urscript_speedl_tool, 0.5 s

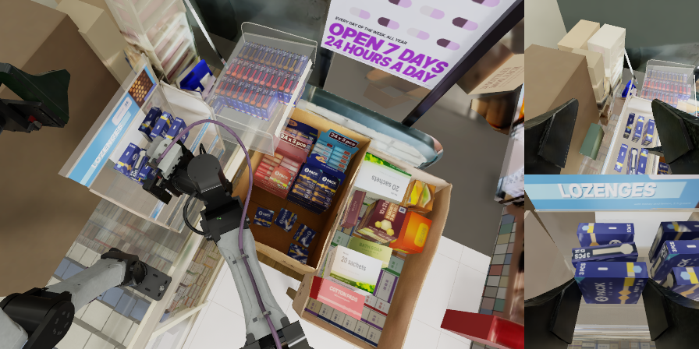R -242 642 219, -90 13 42, 42 2 91, 68. L -322 353 260, 10 8 99, 100 0 -10, 87. Camera 1228, 0 95 30, 100 0 0

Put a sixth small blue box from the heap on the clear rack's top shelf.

speedl(in_tool([0.000, 0.001, 0.001, 0.00, 0.00, 0.00]), a=5) # right
rq_move(68) # right
speedl(in_tool([0.000, 0.000, 0.000, 0.00, 0.00, 0.00]), a=5) # left
rq_move(0) # left
